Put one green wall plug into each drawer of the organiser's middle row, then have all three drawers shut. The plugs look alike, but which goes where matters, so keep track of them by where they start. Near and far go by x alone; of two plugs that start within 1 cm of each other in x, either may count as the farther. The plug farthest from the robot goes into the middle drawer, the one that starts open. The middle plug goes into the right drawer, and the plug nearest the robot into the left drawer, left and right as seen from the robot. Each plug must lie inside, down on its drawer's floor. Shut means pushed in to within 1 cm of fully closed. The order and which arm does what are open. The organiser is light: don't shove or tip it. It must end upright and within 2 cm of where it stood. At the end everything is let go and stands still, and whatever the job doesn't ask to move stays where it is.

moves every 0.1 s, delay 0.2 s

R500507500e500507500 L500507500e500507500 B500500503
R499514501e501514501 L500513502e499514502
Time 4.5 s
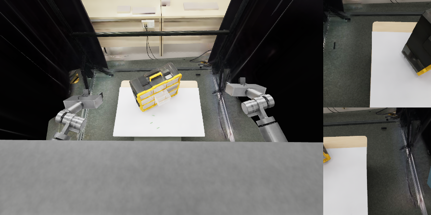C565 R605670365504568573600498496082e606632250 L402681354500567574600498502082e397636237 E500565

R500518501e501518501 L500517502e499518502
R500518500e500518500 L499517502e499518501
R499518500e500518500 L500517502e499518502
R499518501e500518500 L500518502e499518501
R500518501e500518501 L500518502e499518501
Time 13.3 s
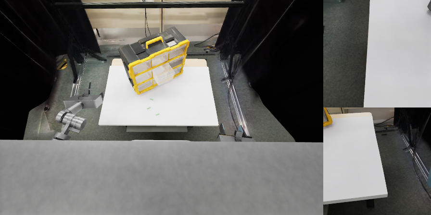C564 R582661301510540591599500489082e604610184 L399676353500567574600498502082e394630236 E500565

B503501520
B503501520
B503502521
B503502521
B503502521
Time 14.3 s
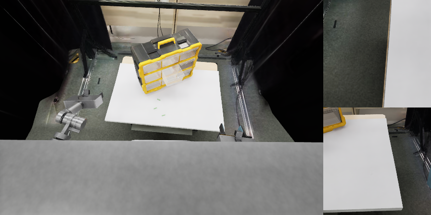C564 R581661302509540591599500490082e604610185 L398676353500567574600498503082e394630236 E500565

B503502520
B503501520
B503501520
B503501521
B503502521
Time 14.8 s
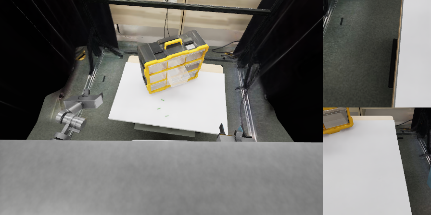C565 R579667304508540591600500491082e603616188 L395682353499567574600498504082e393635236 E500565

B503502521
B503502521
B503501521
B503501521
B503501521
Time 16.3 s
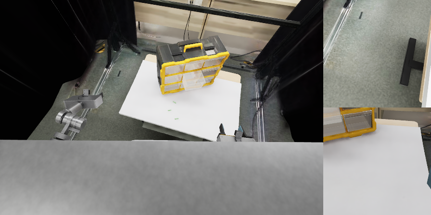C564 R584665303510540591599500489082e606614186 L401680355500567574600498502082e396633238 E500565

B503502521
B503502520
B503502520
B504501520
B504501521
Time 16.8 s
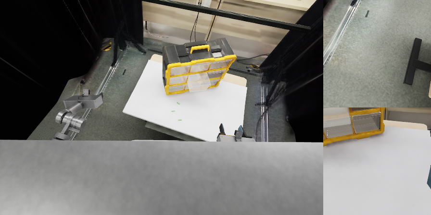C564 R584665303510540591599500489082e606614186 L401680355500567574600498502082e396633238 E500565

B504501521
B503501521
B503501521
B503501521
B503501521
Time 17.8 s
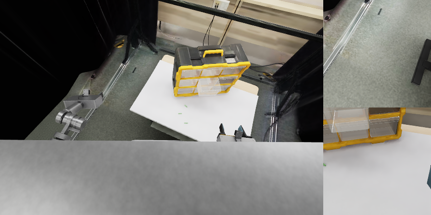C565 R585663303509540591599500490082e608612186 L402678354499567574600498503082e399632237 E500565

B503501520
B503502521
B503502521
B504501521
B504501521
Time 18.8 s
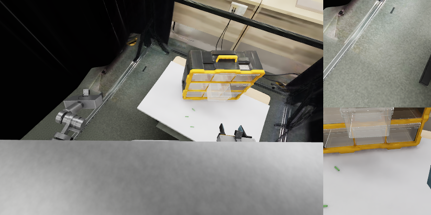C565 R584663302510540591599500489082e606612185 L401678354500567574600498502082e397631236 E500565

B503501520
B503501520
B503501521
B503501521
B503501521
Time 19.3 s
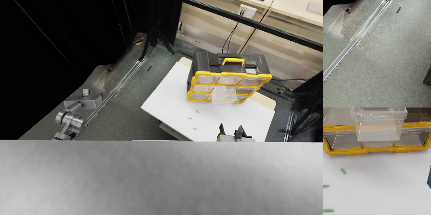C565 R585665305510540591599500490082e608613188 L402680357500567574600498503082e398633239 E500565

B503501521
B503501515
B502500509
hold
hold
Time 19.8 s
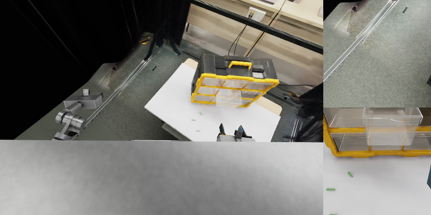C565 R583662304511540591599500489082e605611186 L401677357500567574600498502082e396630240 E500565

hold
hold
hold
R498507506498498500460
R496514511496497500460
R492527522492493500472
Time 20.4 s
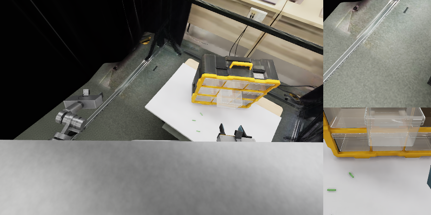C565 R584664305510542590599499490059e604613190 L401677357501567574600498501082e396630240 E500565

R487538531488490499491
R486541537488490499495
R484543539487489499500
R484543540487488499500
R485543540487488499500
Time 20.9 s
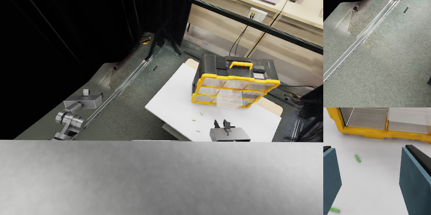C565 R576686321494562578600498509041e604622210 L401677357501567574600498501082e396630240 E500565

R486543540488488498500
R487542540488488498500
R491537531491491498500
R494531524494494498500
R498523511496497499500
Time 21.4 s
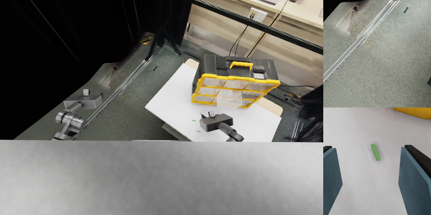C565 R570708339482578560596500529040e610627240 L401677357501567574600498501082e396630240 E500565

R499511506
R500506500
hold
hold
hold
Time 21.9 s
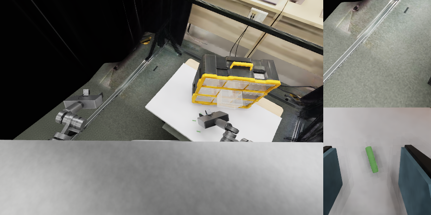C565 R569713340482579558595500530040e608626248 L401677357501567574600498501082e396630240 E500565

R499503502500500500493
R498505504501500500493
R497507508
R496508511
R497504510
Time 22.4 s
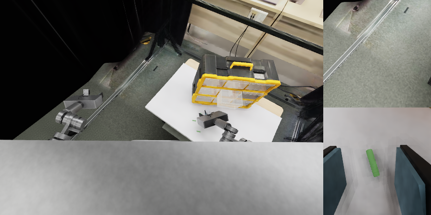C565 R569715342481579559595500530034e606627249 L401677357501567574600498501082e396630240 E500565

R498502507
R498501504
hold
hold
hold
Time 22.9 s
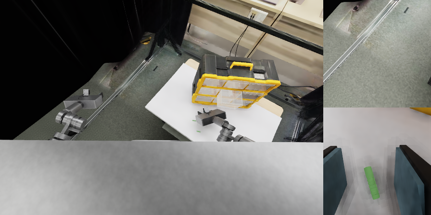C565 R568716345481579559595500530034e603626252 L401677357501567574600498501082e396630240 E500565

hold
R500501499500499500494
R501501499500499500494
R501502500
R501503500
R501503499
R500502499
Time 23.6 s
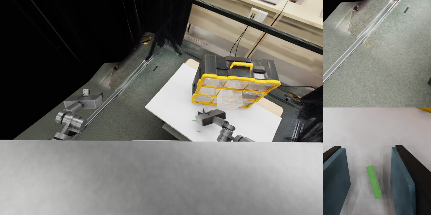C565 R568717345481579559595500531028e603626253 L401677357501567574600498501082e396630240 E500565

hold
hold
hold
hold
R500501500500500500477
R500501500500500500477
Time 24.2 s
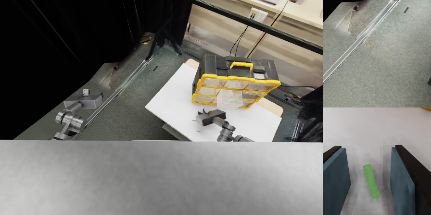C565 R568717345481579559595500531028e603626253 L401677357501567574600498501082e396630240 E500565

R500500500500500500490
hold
hold
hold
R500501500500500499506
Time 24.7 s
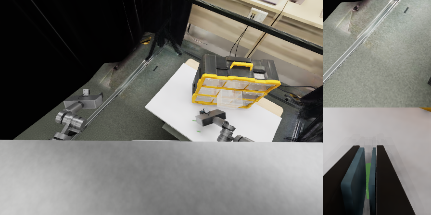C565 R568717345481579559595500531005e603626252 L401677357501567574600498501082e396630240 E500565

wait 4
R501500500
hold
R501498497
R502496493
R508485485499502501500
R512474478497504501500
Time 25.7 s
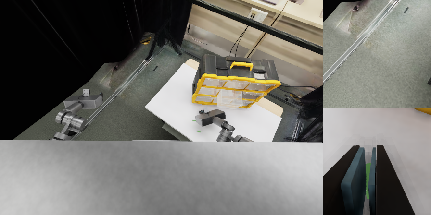C565 R567716344481578559595500531005e606626250 L401677357501567574600498501082e396630240 E500565

R518463473495506499500
R520453472494509499500
R522450475493511500500
R522449479493511500500
R523447491492512499500
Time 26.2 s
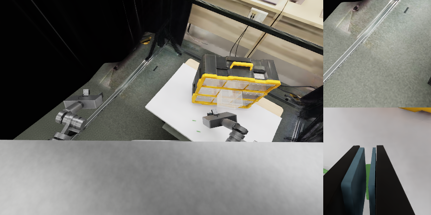C565 R576695331489584553599502517005e618624243 L401677357501567574600498501082e396630240 E500565

R524446501492513499500
R524446512493512500500
R524449516493512500500
R521464525495509500500
R519478532497505500500
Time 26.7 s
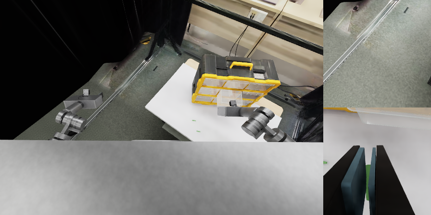C565 R591668331503592540600500493005e622622251 L401677357501567574600498501082e396630240 E500565

R517493534
R514503535
R510514525
R506520517
R503526508
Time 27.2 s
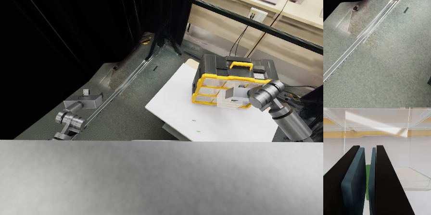C565 R599666347504593538599500488005e622618265 L401677357501567574600498501082e396630240 E500565

R501528505
R500528503
R500527503
R500520502
R500512501
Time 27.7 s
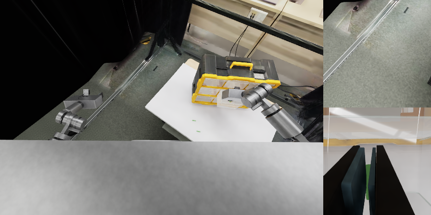C565 R600680351504593537599500488005e620618265 L401677357501567574600498501082e396630240 E500565

R500505500
R500502499
hold
hold
R500500500500500500514
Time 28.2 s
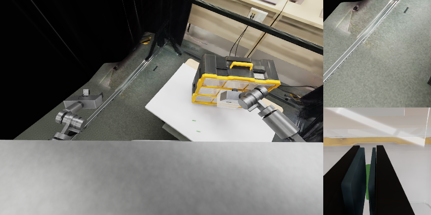C565 R600683351504593537599500488005e619619265 L401677357501567574600498501082e396630240 E500565

R500500500500500500511
hold
hold
hold
hold
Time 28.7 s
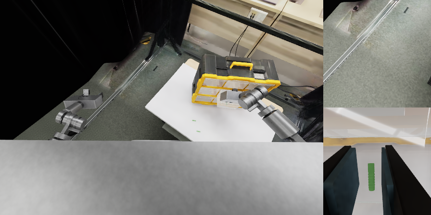C565 R600683351504593537599500488016e619619265 L401677357501567574600498501082e396630240 E500565

hold
R500494499
R500487497
R499474495
R499463493501500499500
R498464482504500499500
R496470471506501500500
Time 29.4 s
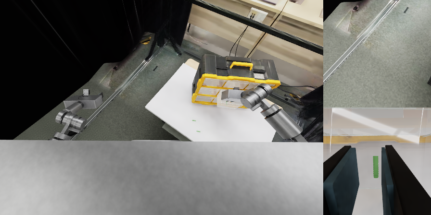C565 R598670348505592539599500488016e621620259 L401677357501567574600498501082e396630240 E500565

R495488458509500499500
R494501451513500499500
R496525460517500498500
R498541476521500497500
R500545493516499497500
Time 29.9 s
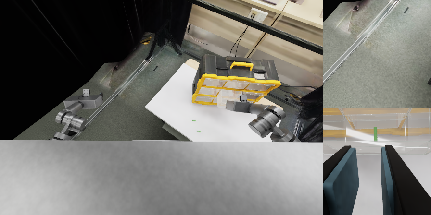C565 R597669331508578562599500486016e622623239 L402677357501567574600498501082e396630240 E500565

R502540510512499498500
R504524524508500499500
R503513528
R504502534
R504500535
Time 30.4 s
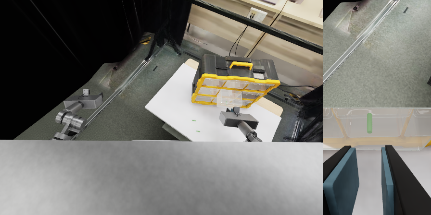C565 R599683339510567574599499487016e619624230 L401677357501567574600498501082e396630240 E500565

R504499536
R504498535
R503498528
R502499522
R501500514
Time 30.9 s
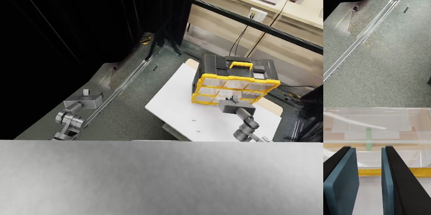C565 R601683354510567574599500487016e618625242 L401677357501567574600498501082e396630240 E500565

R501499508
R500500503
hold
hold
hold
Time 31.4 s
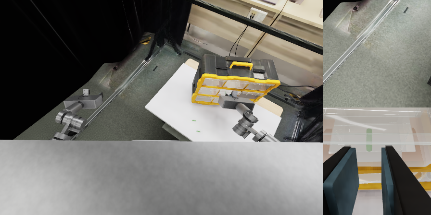C565 R601683358510567574599500487016e618624246 L401677357501567574600498501082e396630240 E500565

R501499493501500503512
R502498486501501507512
R505499470501502513505
R505497458502503518500
R510498457503504521500
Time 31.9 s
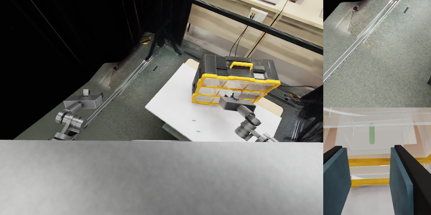C565 R600681350501565576598515486027e621623236 L401677357501567574600498501082e396630240 E500565

R511497462504505524500
R515497475505507527500
R517495488506509529500
R520494495508511529500
R520494498510513529500
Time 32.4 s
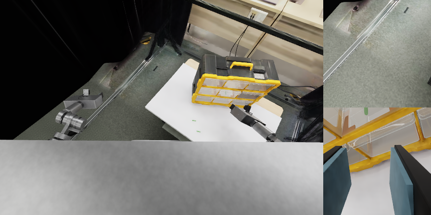C565 R606678337482553583580557481027e625621218 L401677357501567574600498501082e396630240 E500565

R519495499511515529500
R520494500512516528500
R519494499513518527500
R519493500514519525500
R518494500514519522500
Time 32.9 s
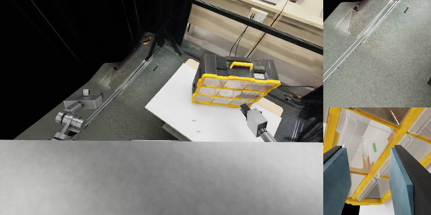C565 R618674337489519597529595484027e614624215 L401677357501567574600498501082e396630240 E500565

R517495500514520520500
R511497500510515514500
R507498500506510508500e487504508
R503498500503504503500e497501504
hold
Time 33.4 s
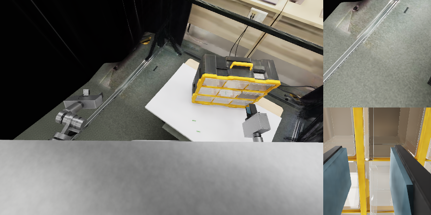C565 R625671336513500599501600500027e602628219 L401677357501567574600498501082e396630240 E500565

hold
hold
hold
R501501506
R502501512
R503500523
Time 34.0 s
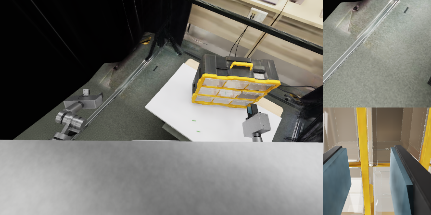C565 R625671337513500599500600500027e602628222 L401677357501567574600498501082e396630240 E500565

R504500532
R505499533500501500500
R505499531
R503499524
R502499517
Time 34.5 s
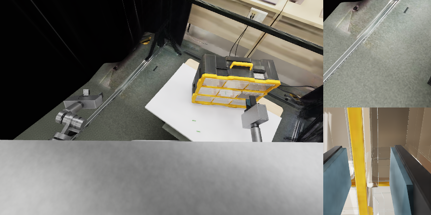C565 R627671351514500599500600500027e603630232 L401677357501567574600498501082e396630240 E500565

R501500509
R501500505
R500500502
hold
hold
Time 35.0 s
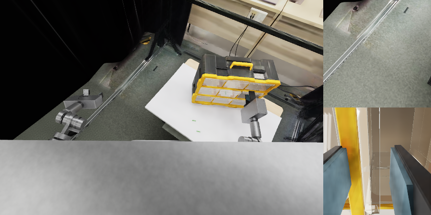C565 R627670357514499599500600501027e603630238 L401677357501567574600498501082e396630240 E500565

hold
R500501500500500500472
R500501500500500500472
R500500500500500500487
R501500500500500500489
R500501500500500500489
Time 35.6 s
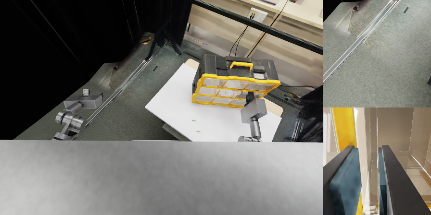C565 R627671356514500599500600500012e603630238 L401677357501567574600498501082e396630240 E500565

R500501500500500500489
R500500498
R499500496
R498501488
R498501481
R497501473
R496501469
